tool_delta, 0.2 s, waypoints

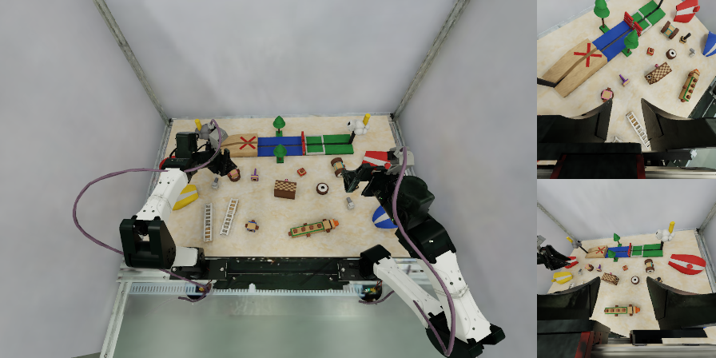R 242 634 377, -23 21 95, 94 29 17, 90. L -174 778 509, 68 52 52, 69 -20 -70, 56. Camera 972, -3 87 49, 100 4 0

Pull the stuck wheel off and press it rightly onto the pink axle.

L476455540491489529499
